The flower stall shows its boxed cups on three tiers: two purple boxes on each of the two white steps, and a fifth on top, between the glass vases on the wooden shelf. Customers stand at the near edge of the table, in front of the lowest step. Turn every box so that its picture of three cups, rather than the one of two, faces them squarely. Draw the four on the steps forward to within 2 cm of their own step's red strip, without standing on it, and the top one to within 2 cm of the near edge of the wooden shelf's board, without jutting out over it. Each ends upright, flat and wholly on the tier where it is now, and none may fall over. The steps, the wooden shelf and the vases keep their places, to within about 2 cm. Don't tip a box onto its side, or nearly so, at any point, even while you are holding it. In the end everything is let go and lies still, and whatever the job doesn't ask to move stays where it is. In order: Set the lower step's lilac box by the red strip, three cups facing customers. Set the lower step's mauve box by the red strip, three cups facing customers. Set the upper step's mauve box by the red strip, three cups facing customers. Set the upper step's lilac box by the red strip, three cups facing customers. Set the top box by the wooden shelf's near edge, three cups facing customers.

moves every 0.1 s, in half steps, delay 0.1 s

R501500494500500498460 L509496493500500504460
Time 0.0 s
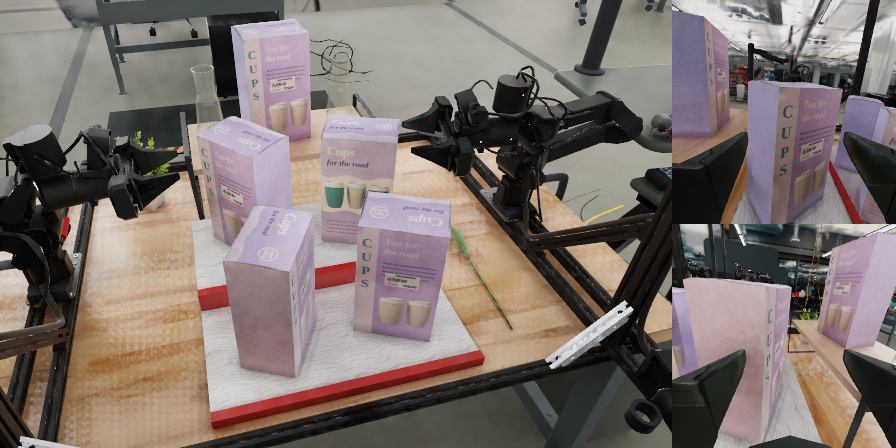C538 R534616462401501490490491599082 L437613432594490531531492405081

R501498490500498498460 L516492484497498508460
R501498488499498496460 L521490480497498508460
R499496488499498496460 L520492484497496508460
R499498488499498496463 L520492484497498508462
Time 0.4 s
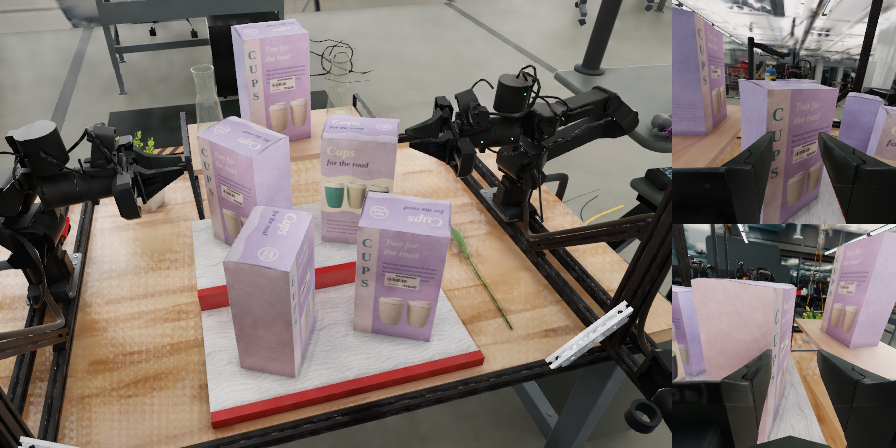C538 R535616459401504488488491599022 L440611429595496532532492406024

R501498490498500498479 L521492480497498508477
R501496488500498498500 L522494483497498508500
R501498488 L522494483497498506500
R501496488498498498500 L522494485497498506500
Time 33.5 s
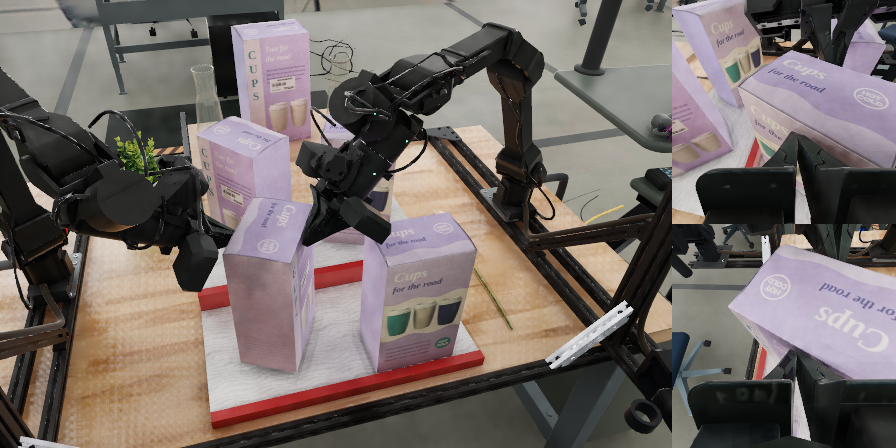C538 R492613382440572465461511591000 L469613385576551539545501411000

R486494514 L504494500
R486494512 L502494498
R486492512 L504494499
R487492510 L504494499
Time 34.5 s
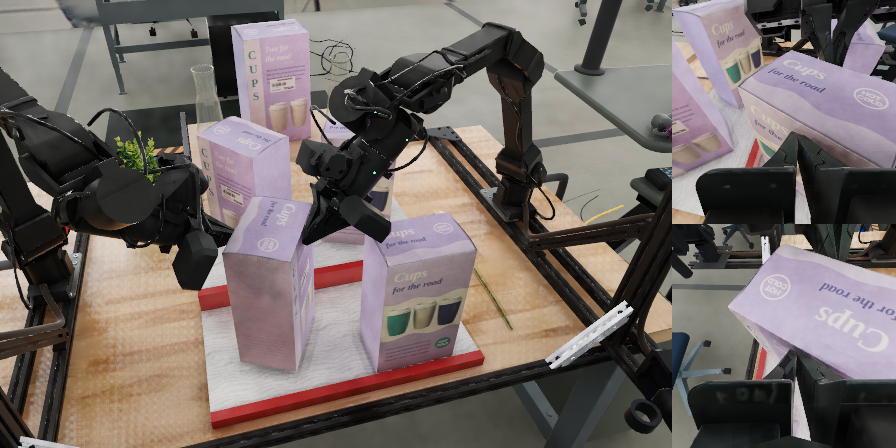C538 R492613382440572466461511591000 L469613385576552539545501411000

R486494512 L504492499
R488492515501490508500 L503492492498498498500
R490492517502476512500 L504490484499494496500
R490492519504468515500 L507490479501494494500
R492492517504468515500 L508490481501492494500
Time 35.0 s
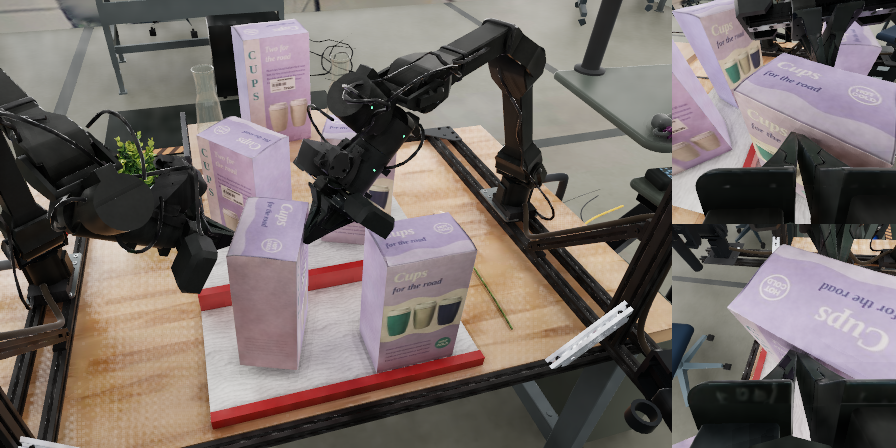C538 R492613383443570457446508584000 L469612383576550541547500412000

R490490517504468515500 L510490483503492494500
R488488515502468514500 L510488483503492494500
R489488511502468512500 L514490486503492494500
R489488511502468512500 L516490486503490494500
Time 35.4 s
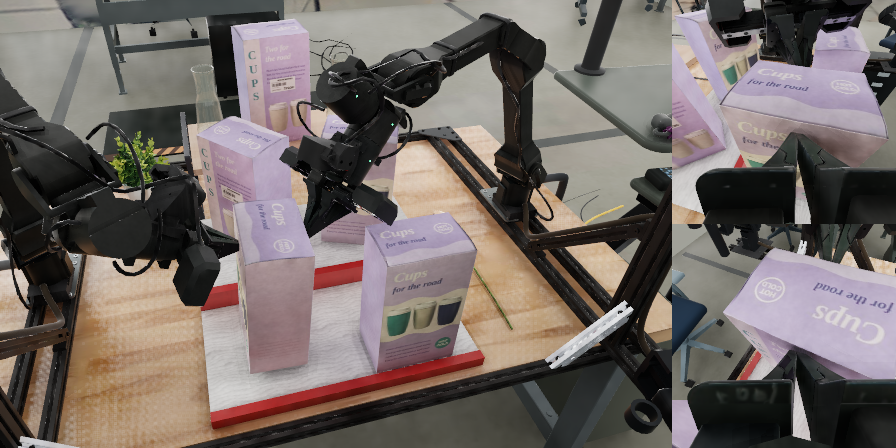C538 R491613386450568445427503569000 L471611378576548544550501413000

R489486507504466513500 L516492488505490495500
R487488504504466513500 L518492488505490493500
R486488500502466512500 L520494488507488491500
R486490498501466512500 L522494489507486491500
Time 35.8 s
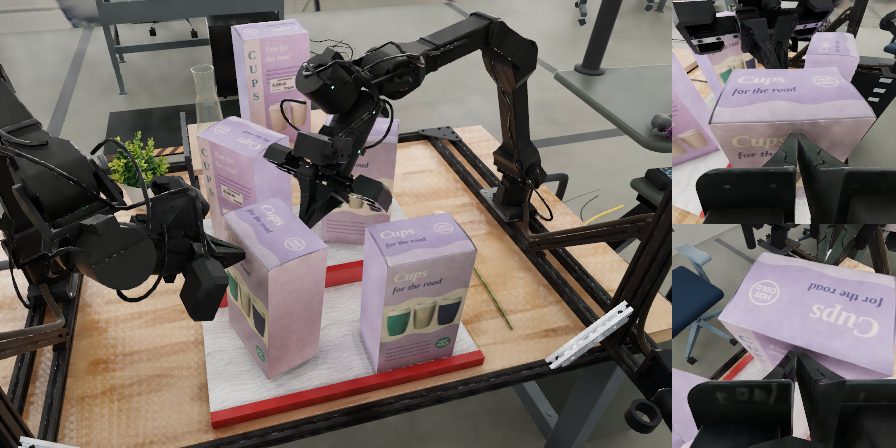C538 R490613388461567436413497550000 L474611373575544549554502416000

R487488494499470512500 L523494491507486491500
R487488492499474510500 L523494493507488491500
R493490489499484508500 L516496500507492495500
R496488485497486508500 L516494504507492495500
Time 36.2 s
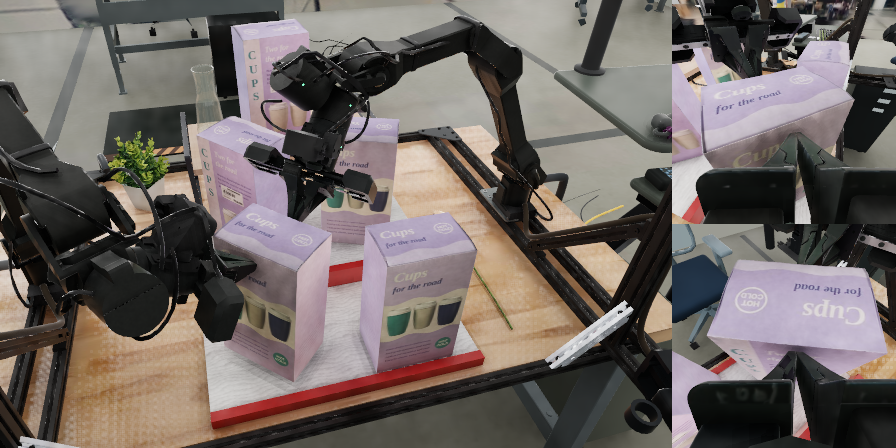C538 R486612389468566431407492536000 L477611369574539555559502419000

R496492483497486506500 L518494502507492495500
R496490483497486506500 L518494502507490495500
R500490482497488506500 L516494504507490495500
R500492480495488505500 L516496504507492495500
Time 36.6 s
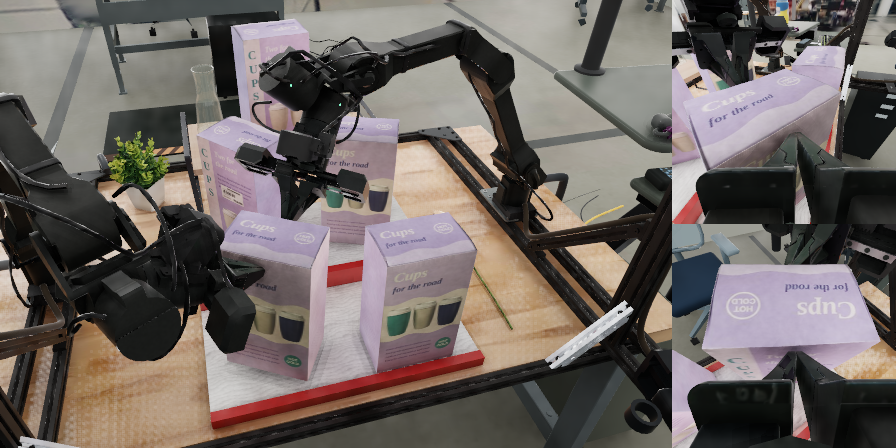C538 R484612388471565430405490530000 L480611367573535558561503421000

R503492478496488503500 L516496504507494495500
R502490480496490503500 L515496506504494497500
R505492478496490503500 L513496508504494497500
R505492478496492503500 L511496507504494497500
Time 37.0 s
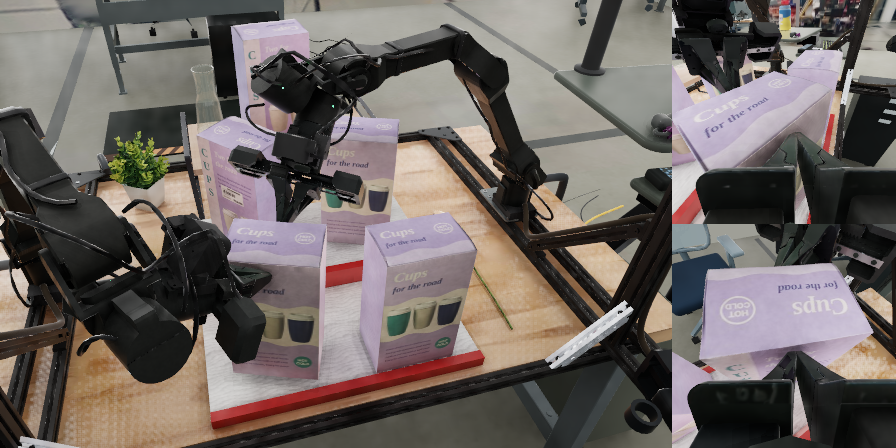C538 R483613387473563428404489527000 L482612365573533560563503422000

R507492479496492503500 L511496509504494497500
R507492479496492503500 L511496507504494497500
R507492479496492501500 L513496510504494497500
R509492479496492501500 L511496509504494497500
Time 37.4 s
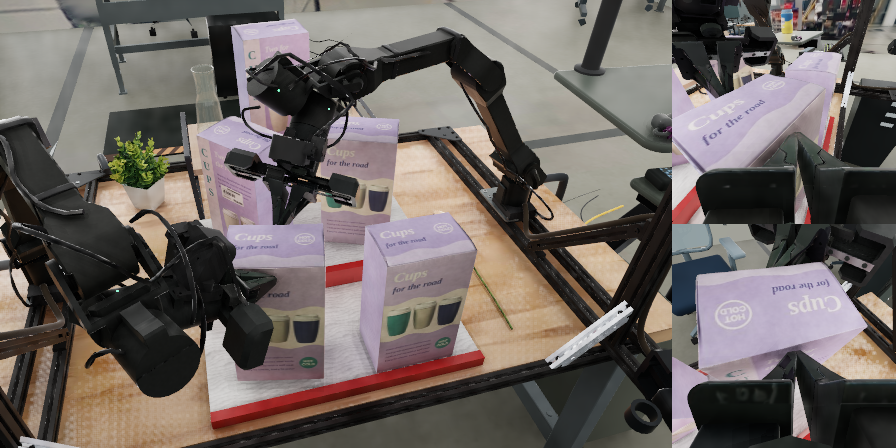C538 R481613385473562426404488525000 L484612364572530562564504423000

R509492479496492501500 L511496509504496497500
R509492477496492501500 L511496509504496497500
R509492473496490503500 L511496509504496497500
R509494475496490501500 L511496507504494497500
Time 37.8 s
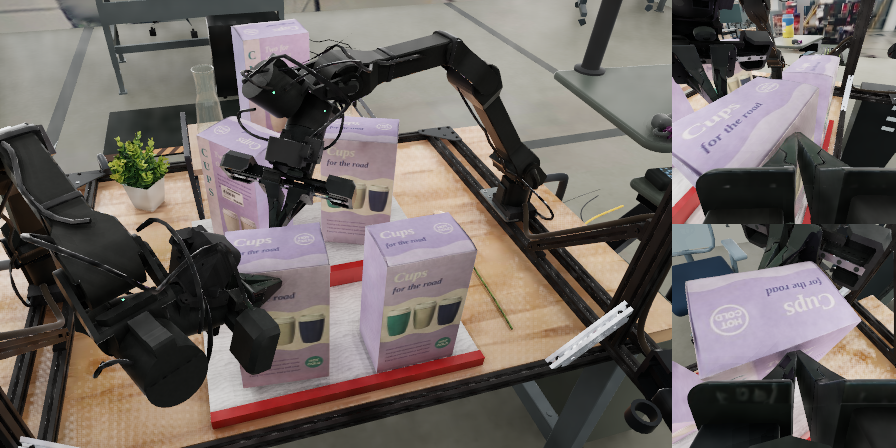C538 R480613384474562426404488524000 L485612363572528563565504424000

R511492475496490501500 L511496507506494497500
R513490473496492501500 L511496507504496497500
R513492477496494501500 L507496509
R515492480496494501500 L504496513
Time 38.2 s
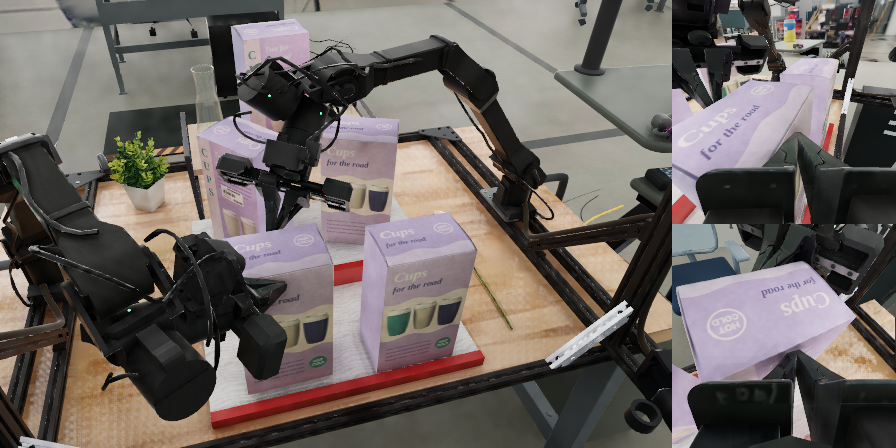C538 R480613383475561425403487521000 L487613362572526564566504425000

R514494484496494501500 L502496514
R514492484496494501500 L502496514
R516492482498494500500 L502494512
R514490482498494500500 L502494512
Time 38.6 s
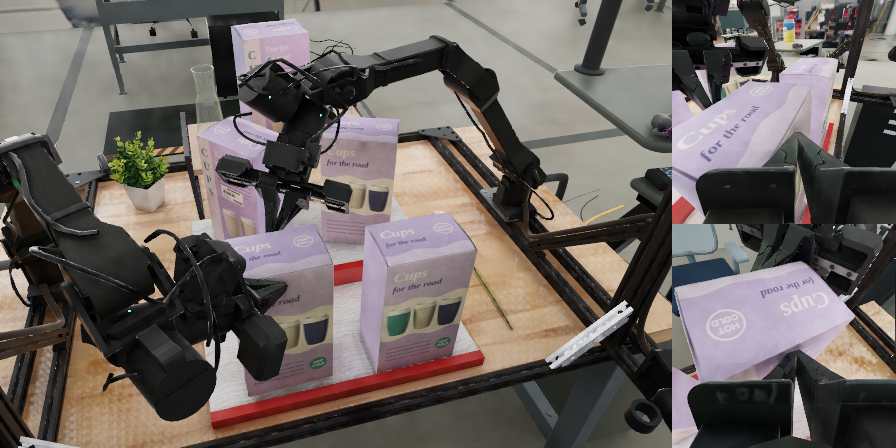C538 R480613383475560424403487522000 L487613362572526564566504425000

R514490482498494500500 L502496512
R514492484496494500500 L502496512
R514490484496494501500 L504496515
R516492482498494502500 L502496512
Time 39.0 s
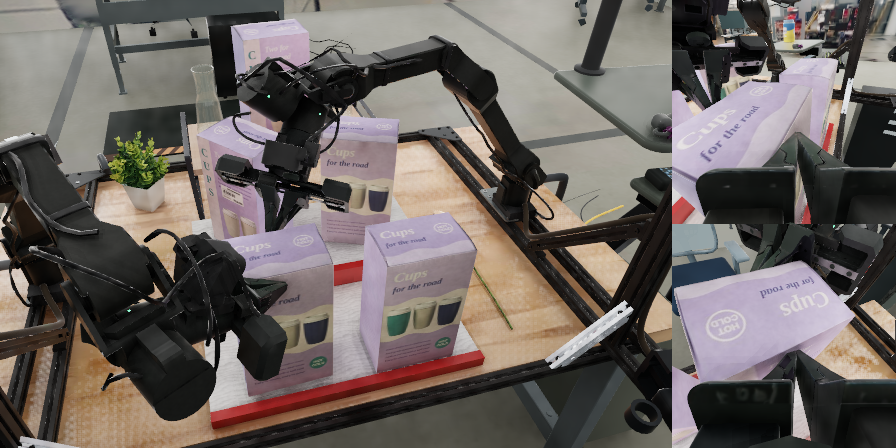C538 R480613383475561424403487521000 L487613362572526564566504425000

R516492484498494500500 L502496512
R514490484496494501500 L502496512
R516492482496494501500 L502496512
R514494482498494500500 L502496512
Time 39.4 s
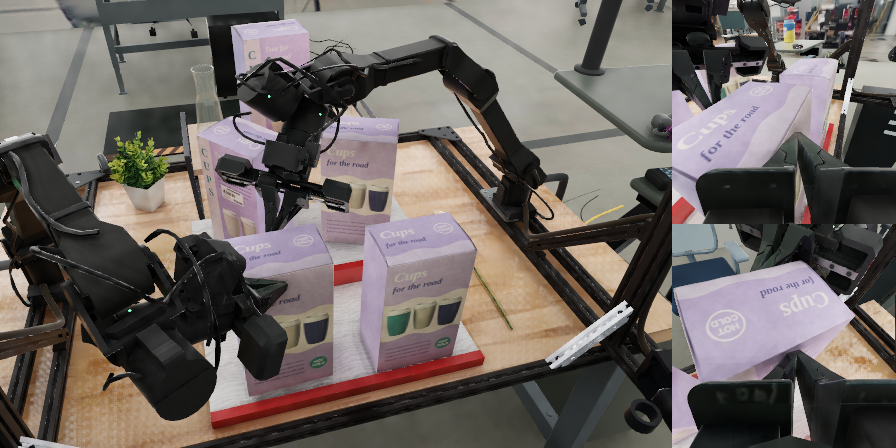C538 R480613383475560424403487522000 L487613362572526564566504425000

R514492482498494500500 L502496512
R516490482498494502500 L502496512
R516490482496494501500 L502496512
R514492484496494500500 L502496512
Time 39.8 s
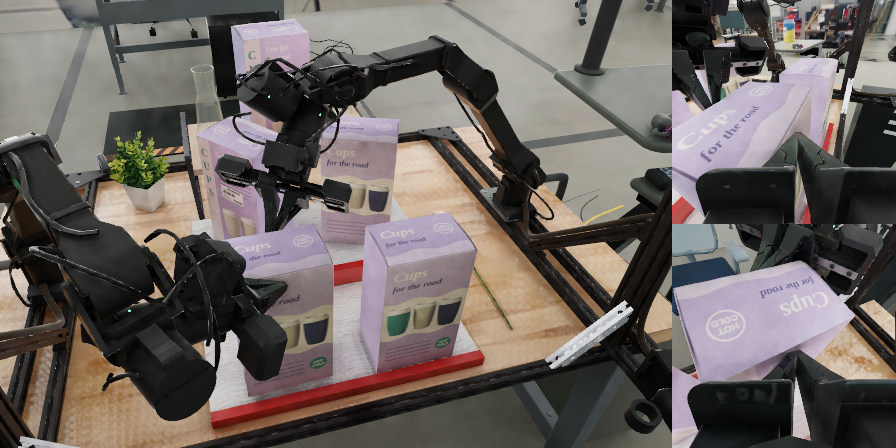C538 R480613383475561425403487522000 L487613362572526564566504425000

R514492484498494500500 L502496512
R516490482498494502500 L502496512
R516490482496494501500 L502496512
R516492482496494500500 L502496512
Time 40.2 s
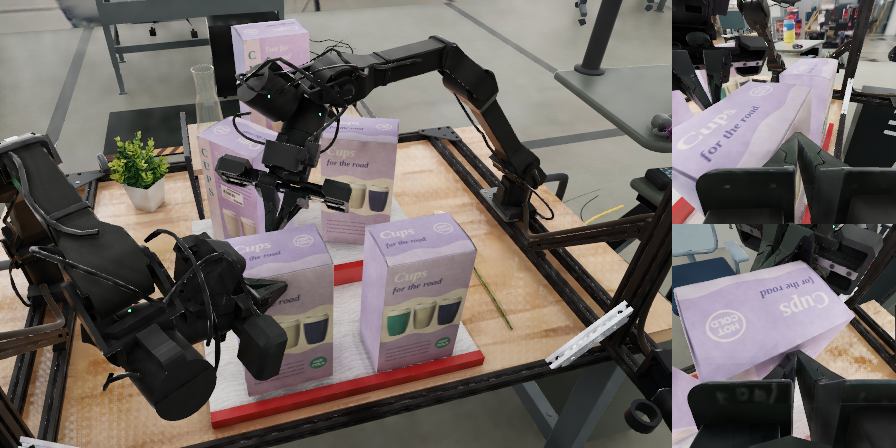C538 R480613383475561425403487522000 L487613362572526564566504425000

R516492482498494500500 L502496512
R514490482498494502500 L502496512
R514490484496494501500 L502496512
R514490482496494501500 L502496512
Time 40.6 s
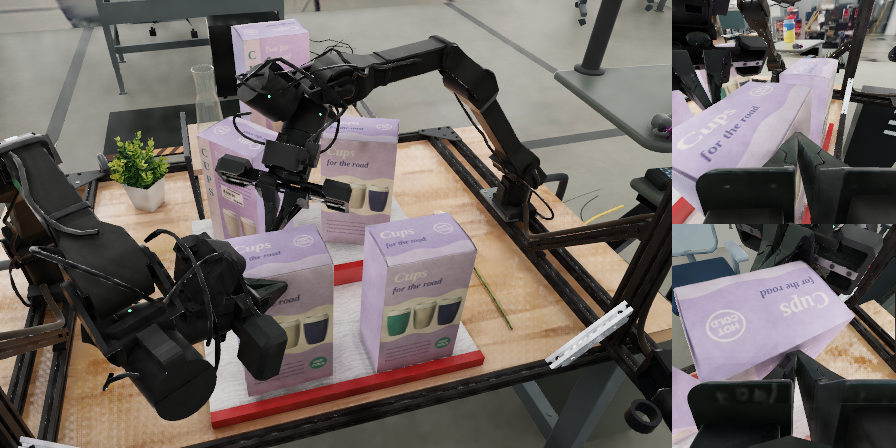C538 R480613383475561425403487522000 L487613362572526564566504425000

R514490484496494500500 L502496512
R514490484498494500500 L502496512
R516498484498494502500 L502502514
R516504486496494501500 L500510514
